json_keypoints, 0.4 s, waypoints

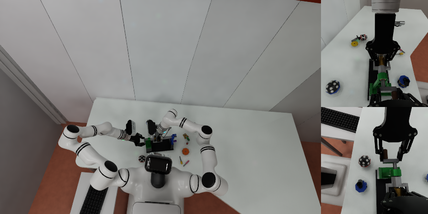R 330 43 158, -6 25 -97, 98 20 -1, 17. L 302 131 162, 12 -63 -76, -98 -20 1, 40. Camera -161 6 1423, 51 2 -86, 8 -100 3
{"right": {"points": [336.8, 13.6, 273.6, 312.1, 39.6, 157.6, 348.1, 46.8, 157.4]}, "left": {"points": [287.3, 206.8, 253.6, 272.3, 124.9, 162.1, 331.4, 137.0, 161.5]}}

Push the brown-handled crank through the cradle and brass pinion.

{"right": {"points": [337.4, 13.7, 273.4, 320.2, 41.3, 157.4, 339.9, 45.0, 157.1]}, "left": {"points": [289.1, 196.9, 253.8, 294.2, 119.3, 161.9, 313.8, 123.3, 161.8]}}
